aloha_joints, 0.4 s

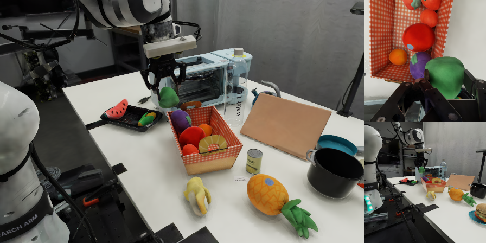R joints 31 -8 -9 -141 -9 135 -48, 440 160 193, 5 -7 -100, -97 23 -7, 55. Camera 104 -456 497, 46 74 -50, 84 -55 -4
[0.544, -0.139, -0.162, -2.467, -0.161, 2.352, -0.830, 0.63]

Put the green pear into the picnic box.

[0.458, -0.154, -0.199, -2.520, -0.241, 2.471, -0.720, 0.17]
